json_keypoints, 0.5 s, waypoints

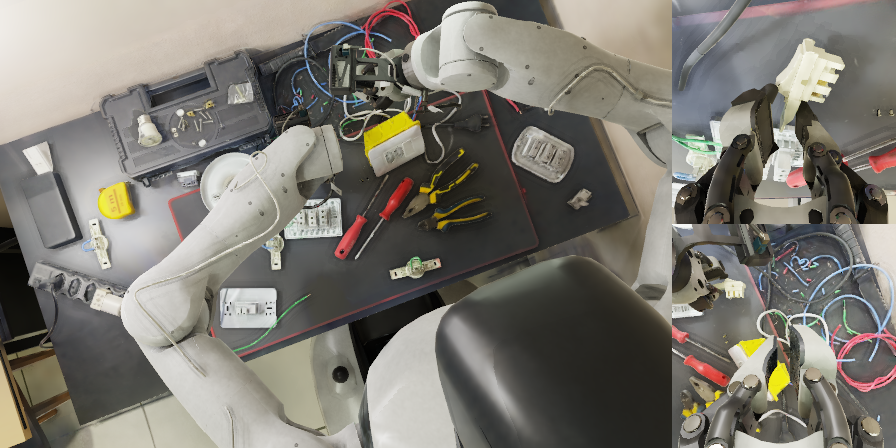R 504 -22 206, 22 53 -82, 93 -38 0, 9. L 413 98 30, 0 0 -100, -8 -100 0, 13. Camera 250 111 1110, 6 -2 -100, -34 -94 0
{"right": {"points": [478.1, -86.0, 304.5, 490.8, -16.7, 206.2, 517.7, -27.7, 206.3]}, "left": {"points": [412.9, 98.8, 150.4, 411.5, 81.9, 30.4, 414.2, 114.8, 30.3]}}

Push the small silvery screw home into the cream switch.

{"right": {"points": [478.3, -85.8, 304.7, 490.6, -16.6, 206.4, 517.9, -27.7, 206.4]}, "left": {"points": [411.9, 97.4, 137.3, 410.7, 87.7, 17.3, 412.5, 107.6, 17.3]}}
